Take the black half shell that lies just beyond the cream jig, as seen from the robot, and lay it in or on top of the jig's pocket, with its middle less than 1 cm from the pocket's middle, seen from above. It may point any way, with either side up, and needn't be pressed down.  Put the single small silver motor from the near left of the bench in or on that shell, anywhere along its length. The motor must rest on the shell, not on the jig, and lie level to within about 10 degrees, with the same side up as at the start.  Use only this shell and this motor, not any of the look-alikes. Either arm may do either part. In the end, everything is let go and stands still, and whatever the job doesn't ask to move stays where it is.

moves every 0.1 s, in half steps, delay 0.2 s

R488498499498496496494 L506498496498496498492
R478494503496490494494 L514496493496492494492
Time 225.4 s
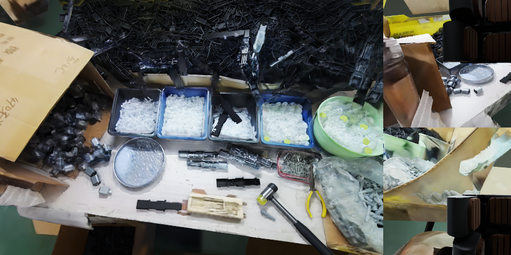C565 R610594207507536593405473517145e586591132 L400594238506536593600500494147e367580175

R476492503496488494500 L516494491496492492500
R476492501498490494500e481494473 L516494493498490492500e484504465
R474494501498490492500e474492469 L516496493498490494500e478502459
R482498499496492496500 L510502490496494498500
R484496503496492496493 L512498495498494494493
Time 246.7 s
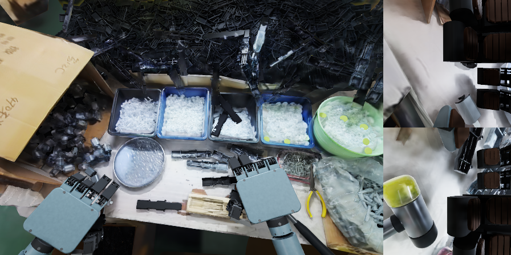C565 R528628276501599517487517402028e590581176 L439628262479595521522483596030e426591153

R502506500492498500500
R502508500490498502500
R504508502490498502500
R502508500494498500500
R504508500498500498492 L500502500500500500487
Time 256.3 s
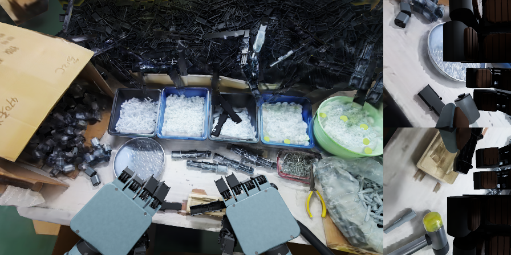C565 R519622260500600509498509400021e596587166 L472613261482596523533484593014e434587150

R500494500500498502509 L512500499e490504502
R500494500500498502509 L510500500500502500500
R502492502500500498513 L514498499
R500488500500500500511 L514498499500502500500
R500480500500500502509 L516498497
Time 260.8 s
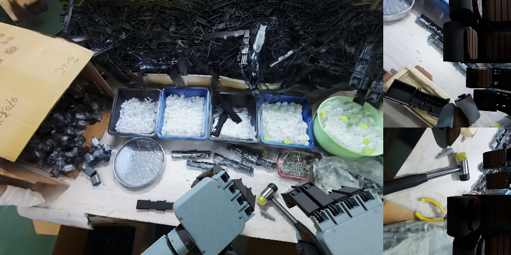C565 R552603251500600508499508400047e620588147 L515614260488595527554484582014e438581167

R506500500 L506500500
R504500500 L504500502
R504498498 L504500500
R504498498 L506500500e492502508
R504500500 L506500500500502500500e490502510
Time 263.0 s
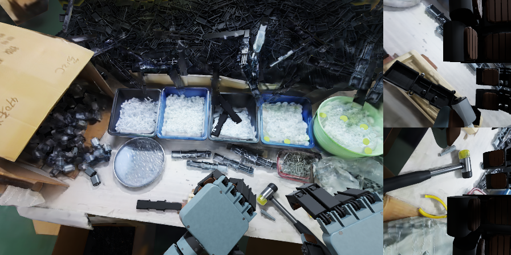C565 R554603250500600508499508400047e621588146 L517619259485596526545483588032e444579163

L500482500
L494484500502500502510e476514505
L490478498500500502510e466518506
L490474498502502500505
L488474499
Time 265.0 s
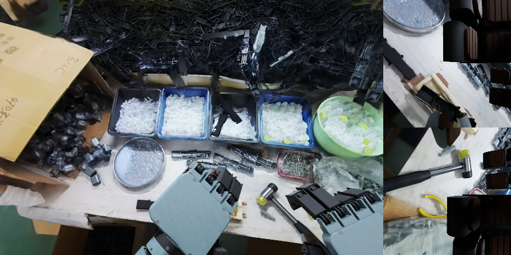C565 R554603250500600508499508400048e621588146 L505606259487599508535497594067e416585177

L480500505488492497513
L474502505486488497513
L474500505484488495507
L484502503490494496500
L486500505490494496513
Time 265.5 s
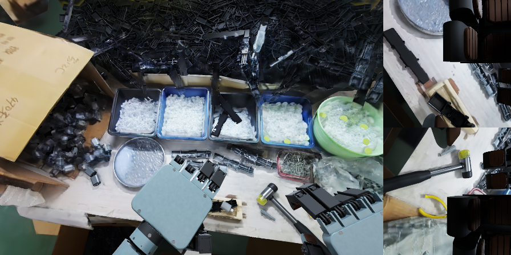C565 R554603250500600508499508400048e621588146 L498607260492599493526509596079e410583183

L476504505484488495513
L476502505484488495506
L478504505482488495514
L480504505484488495514
L482504505486488497506
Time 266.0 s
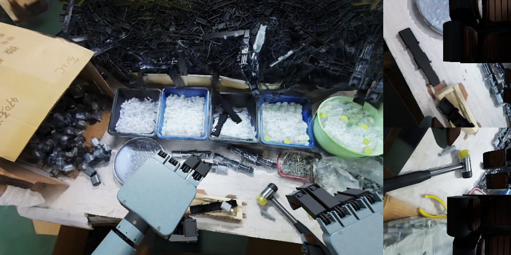C565 R554603250500600508499508400048e621588146 L493608261497598479517521596097e408581186

L488504503490492498500
L490502504490494496513e491490514
L488506505488492495513e489490517
L486504507488492497507
L488506505488492499500
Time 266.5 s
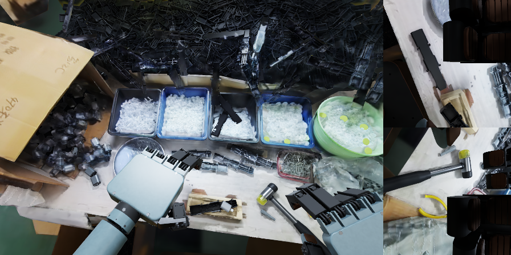C565 R554603250500600508499508400048e621588146 L489608263503595468510532594114e407579189

L492502502494494498500
L494504502494496498513
L492506502492494496513
L494504504492494496505
L494506502492494498500
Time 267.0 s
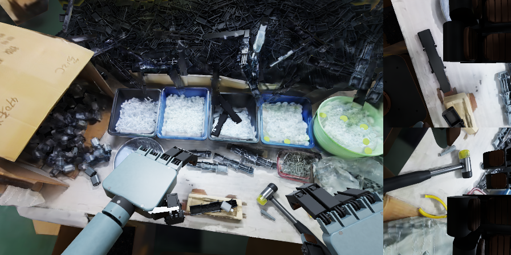C565 R554603250500600508499508400048e621588146 L487610264507592460505539592127e407579190

L494504502492494498500
L496504502492496498500
L498502500492498496500e562522453
L500502498492498494513e568518451
L502506498490496492513
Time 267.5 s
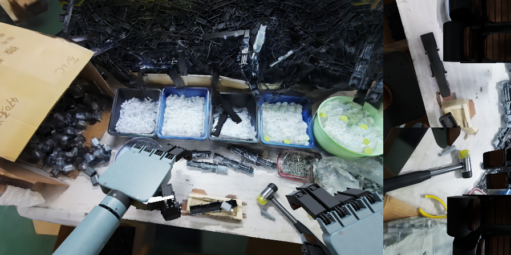C565 R554603250500600508499508400048e621588146 L484611265509590456500544590127e414580185

L500504500492498496506
L498502500492500496500
L498502500492500496500e571488469
L500504500492498494500e567484473
L504502500492498490500e543484486
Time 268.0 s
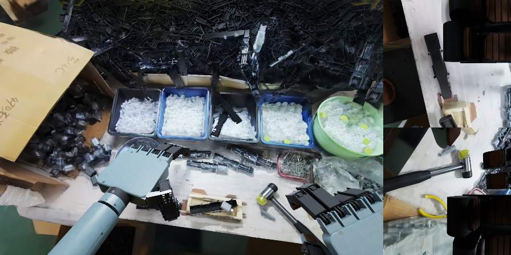C565 R554603250500600508499508400048e621588146 L483612265511587452497549587139e429581177

L498502500494500494500
L500502500494498494500
L498504500494498494500
L498502502494500496500
hold
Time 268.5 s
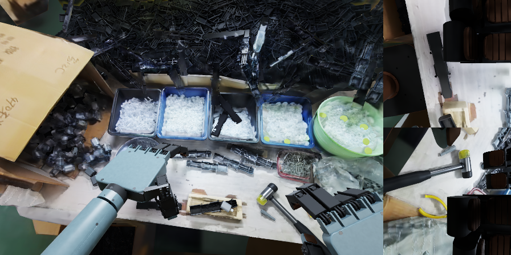C565 R554603250500600508499508400048e621588146 L483612266517584448495553585139e442577173

Le502498500
hold
hold
hold
hold
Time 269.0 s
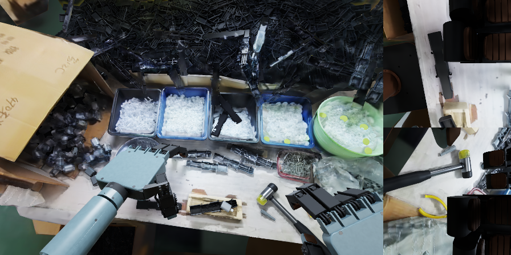C565 R554603250500600508499508400048e621588146 L483613266517583447495555584139e445575173

L500510506500500500500
L499520512
L498516510
L500516504e482510505
L500520500e474516505
L496518500
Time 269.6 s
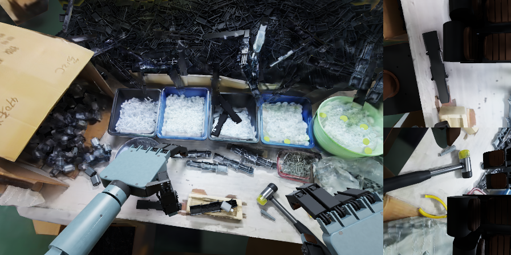C565 R554603250500600508499508400048e621588146 L483617267518583447494555583139e444575174

L498514500
L510508500
L520504497e492502506
L524502497e494500506
L522504499
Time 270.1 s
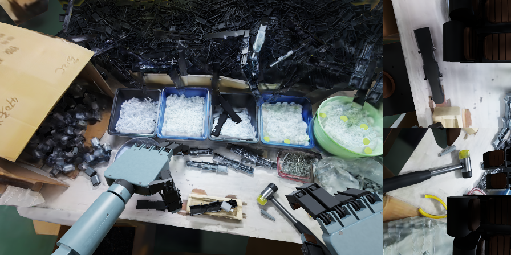C565 R554603250500600508499508400048e621588146 L486618268518584448495553584141e442576175

L514490497
L504478498
L500472500
L500472496e486504507
L498472492e484508505
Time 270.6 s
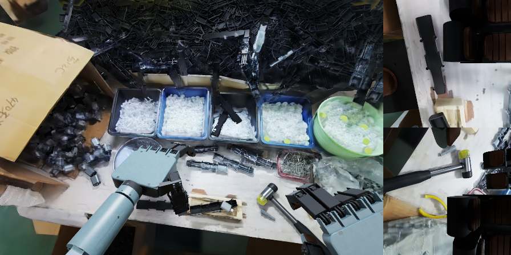C565 R554603250500600508499508400048e621588146 L488616267517583447495555583141e442576175

L494476492
L496474490
L496474490
L498480494
L500492498
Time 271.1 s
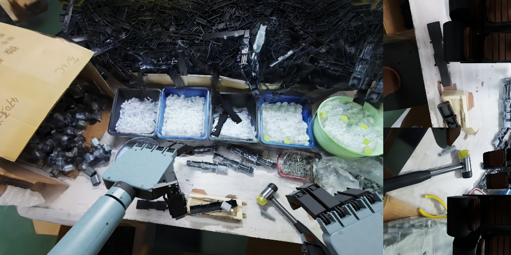C565 R554603250500600508499508400048e621588146 L487608265517583447495554584141e440576176

hold
hold
hold
R488502505496504496523
R478504509490506494523
R468502508488504499510
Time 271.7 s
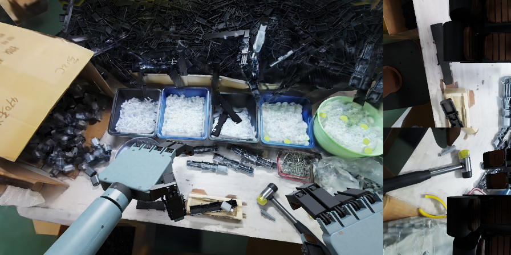C565 R554604250503600507497507400060e621588148 L487607265517583447495554584141e441576175

R470502509488504497500
R472502509488504497500
R472500509488506497521
R472504509486506495520
R470504509486506497509
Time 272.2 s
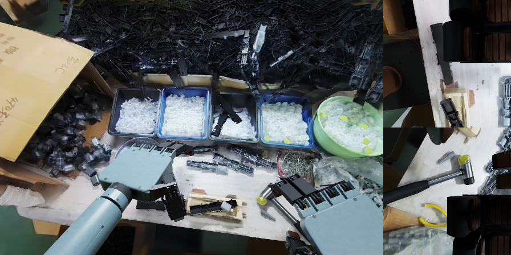C565 R547605253506600494491495401080e616586159 L487607265517583447495554584141e441576175

R471502511488506497500
R478502507492504496500
R480502507490504496520
R480506509486506495520
R476504509488506495510
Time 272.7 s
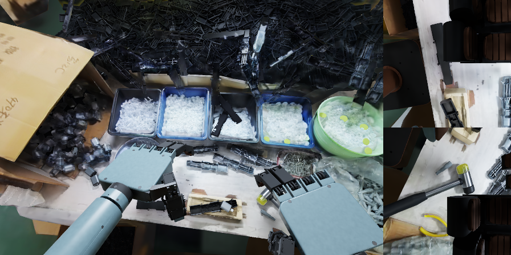C565 R541607255510598482486484402099e607584169 L487607265517583447495554584141e441576175

R478504507488506497500
R484504507490504496500
R486504507492504496520
R486506505492504496520
R486506505490504496508
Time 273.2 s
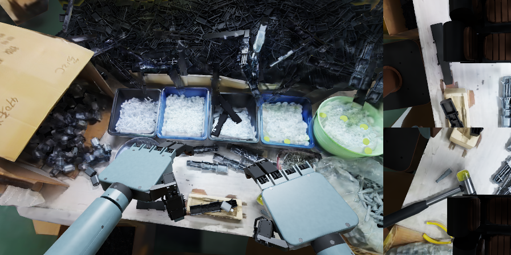C565 R537609257513595471480474406118e599581176 L487607265517583447495554584141e441576175

R488504505492504496500
R490502504494504498500
R492504504492504498500
R492504504494502498500
R494502502496502498500
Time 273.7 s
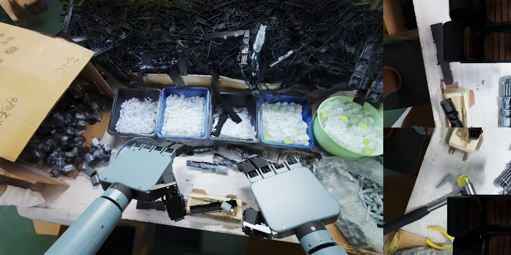C565 R534610258514592464476468408126e594579180 L487607265517583447495554584141e441576175

R496504502496502498517
R494504502496502498517
R494504502494502498508
R496502502494502498500
R496502502
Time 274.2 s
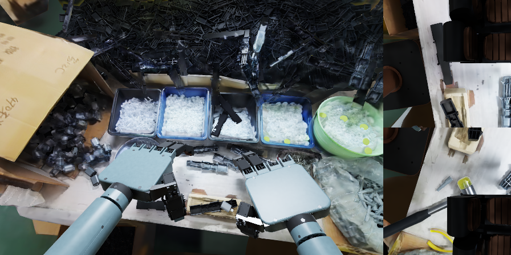C565 R533612258515590458473463411141e590576182 L487607265517583447495554584141e441576175

R496502502498502498500
R498502502496502498500
R496502502496502498500
R496504500496502498500
R496502500496502498500
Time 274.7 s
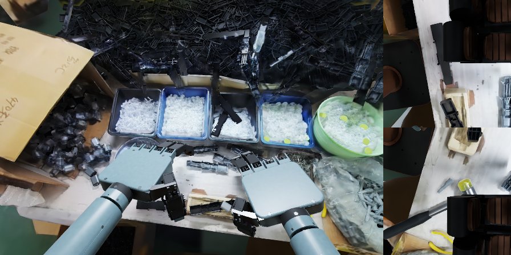C565 R532612259516588455471461413141e587575184 L487607265517583447495554584141e441576175

R496502502
R496502502496502498500
R498504502
R496502502496502498500
hold
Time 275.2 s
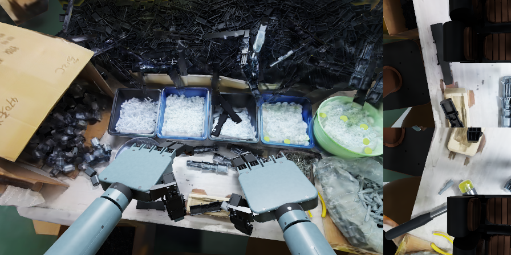C565 R531613259517586452468458415141e585573185 L487607265517583447495554584141e441576175

hold
hold
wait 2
R500512504
R502522506
R502520502
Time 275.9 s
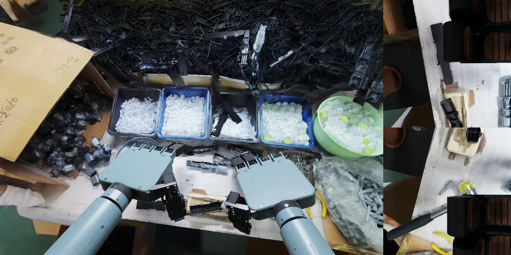C565 R531614260517585450468457416141e583572186 L487607265517583447495554584141e441576175

R500514500
R500512496
R500512492
R508508494
R514504495
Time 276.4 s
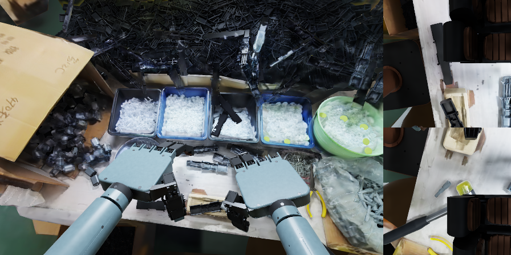C565 R531617260517586451468458415141e584573185 L487607265517583447495554584141e441576175

R516504495
R518502495
R512490499
R504478506
R500478506
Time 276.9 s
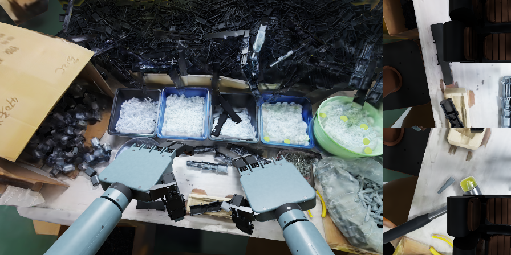C565 R533617259516586451468457415144e586574184 L487607265517583447495554584141e441576175

R504478502
R510476498
R512474495
R510474496
R510474496
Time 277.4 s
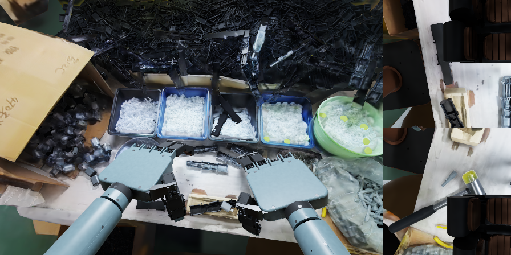C565 R536611259517585450468457416144e587573186 L487607265517583447495554584141e441576175

R510474496
R508480498
R512488495
R516494493
R518496493
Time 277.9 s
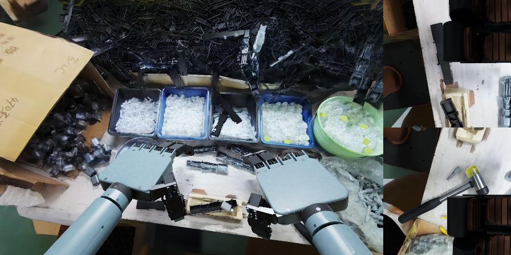C565 R539606258517585450468457416144e589573186 L487607265517583447495554584141e441576175

R516496493
R514496493
R512496493
R510496496
R510496496
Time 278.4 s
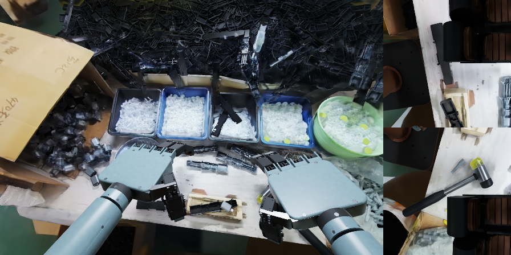C565 R543604256517585451468457416144e592574186 L487607265517583447495554584141e441576175

R510498496
R508498496
R506498496
R506498498
R506498498
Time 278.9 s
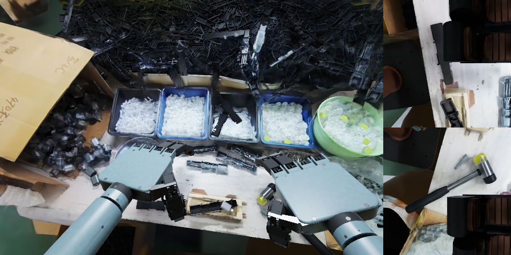C565 R545603255517585451468457416144e594575185 L487607265517583447495554584141e441576175

R506500498
R506500498
R504498498
R504498498
R504500498
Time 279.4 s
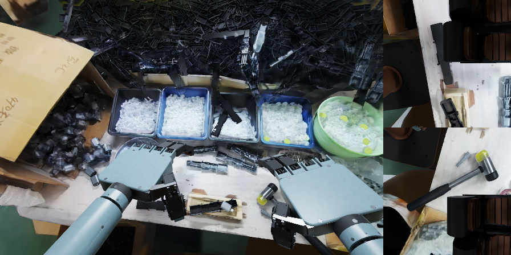C565 R547603254517585450468457416144e595575185 L487607265517583447495554584141e441576175

R504500498
R504498498
R504498498
R504500498
R504500498
